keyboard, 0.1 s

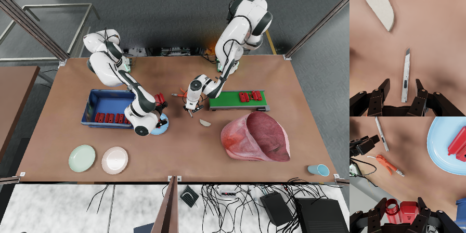R -108 851 402, 17 68 71, -84 48 -26, 66. L 115 999 435, 0 100 0, -87 -1 -49, 54. Camera 1056, -1 94 34, 100 2 0

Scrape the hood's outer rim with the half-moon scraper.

R> a3 r2 w1 i4 e5 j1 x40 L> d19 r4 s19 q6
